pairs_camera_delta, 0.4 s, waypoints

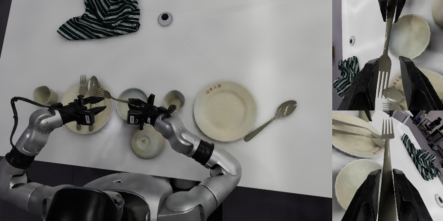R -110 -24 775, -72 -40 56, 18 -89 -42, 14. L -194 -21 759, 72 -29 63, -4 89 45, 23. Camera 850, -18 -16 -97

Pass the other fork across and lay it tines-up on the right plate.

R: position x=+67 y=-18 z=+0 rotation rx=-1.7 ry=-2.4 rz=+14.1 grip=-14 | L: position x=-56 y=-9 z=-28 rotation rx=-10.0 ry=+11.6 rz=-17.1 grip=+1
